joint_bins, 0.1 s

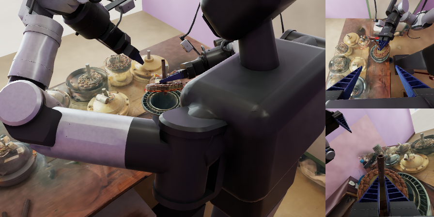R joints -5 -27 -10 -123 -90 66 -105, 377 -89 267, 50 85 -18, 65 -51 -56, 16. L joints -86 59 -33 -91 113 89 120, 382 32 423, -1 -64 -76, -100 2 0, 102. Camera -195 457 862, 53 -51 -68, -69 -72 0

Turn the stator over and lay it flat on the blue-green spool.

134 131 131 123 137 123 106 0 128 128 128 128 128 128 128 254
